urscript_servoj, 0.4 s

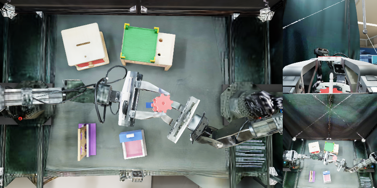R joints 25 -13 47 -110 62 130, -1 -59 278, 50 87 -2, -87 50 0, 17. L joints 5 6 25 13 -63 -15, 1 -65 393, -13 -86 50, -98 18 4, 45. Camera -2 2 884, 6 -2 -100, 0 -100 2
servoj([0.4449, -0.2198, 0.8119, -1.9178, 1.0818, 2.2685]) # right
rq_move(186) # right
servoj([0.0865, 0.1115, 0.4402, 0.2249, -1.0930, -0.2670]) # left
rq_move(74) # left

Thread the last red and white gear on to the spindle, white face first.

rq_move(255) # right
servoj([0.0869, 0.1251, 0.4445, 0.2363, -1.1327, -0.2403]) # left
rq_move(255) # left
